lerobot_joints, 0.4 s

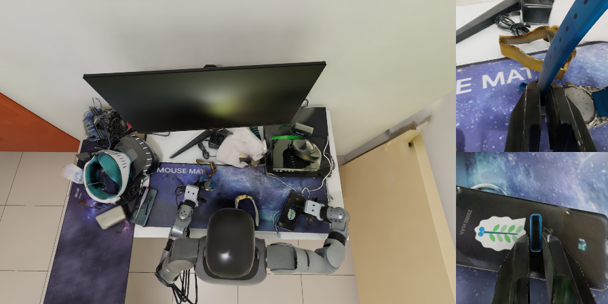R joints -6 -61 4 38 29 -38 88, 167 -279 46, 17 72 -67, 97 -23 -1, 9. L joints 15 26 -4 -32 -21 20 -3, 255 147 48, 90 -24 -37, -26 -96 0, 5. Camera 76 24 1013, 32 1 -95, 6 -100 1
{"right_j1.pos": -5.6, "right_j2.pos": -61.4, "right_j3.pos": 3.7, "right_j4.pos": 37.9, "right_j5.pos": 28.6, "right_j6.pos": -37.6, "right_j7.pos": 87.8, "right_grip.pos": 11, "left_j1.pos": 14.5, "left_j2.pos": 26.3, "left_j3.pos": -3.5, "left_j4.pos": -32.1, "left_j5.pos": -20.6, "left_j6.pos": 20.0, "left_j7.pos": -2.6, "left_grip.pos": 6}

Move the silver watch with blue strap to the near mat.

{"right_j1.pos": -5.6, "right_j2.pos": -61.4, "right_j3.pos": 3.7, "right_j4.pos": 37.9, "right_j5.pos": 28.6, "right_j6.pos": -37.6, "right_j7.pos": 87.8, "right_grip.pos": 0, "left_j1.pos": 19.1, "left_j2.pos": 27.1, "left_j3.pos": -2.6, "left_j4.pos": -44.5, "left_j5.pos": -20.6, "left_j6.pos": 23.6, "left_j7.pos": 0.9, "left_grip.pos": 0}
